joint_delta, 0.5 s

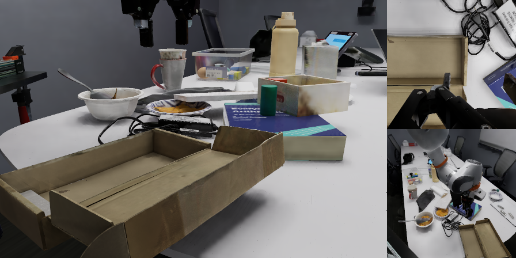R joints -10 14 -7 -137 4 152 24, 484 -144 187, 0 0 -100, 70 72 1, 70. Camera 505 -665 210, 4 95 -30, 100 -4 0

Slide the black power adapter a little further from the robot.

done
